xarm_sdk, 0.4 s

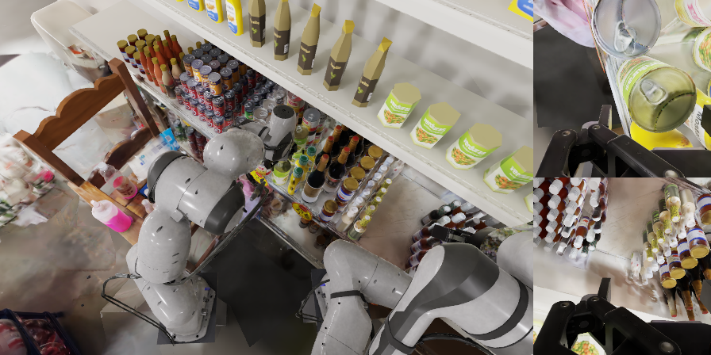R 39 -431 664, 42 -22 -88, 38 93 -5, 89. L 493 -80 249, 3 -3 -100, 54 -84 4, 89. Camera -127 13 1275, 48 -3 -88, -4 -100 1
right.set_servo_cartesian([38.5, -431.1, 664.2, -176.9, 27.9, 159.4])
right.set_gripper_position(850)
left.set_servo_cartesian([492.5, -80.5, 249.3, 177.6, -0.5, 32.4])
left.set_gripper_position(850)

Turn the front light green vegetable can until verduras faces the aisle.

right.set_servo_cartesian([38.8, -431.1, 664.2, -176.9, 27.8, 159.4])
left.set_servo_cartesian([496.6, -86.2, 237.8, 179.8, -0.1, 32.3])
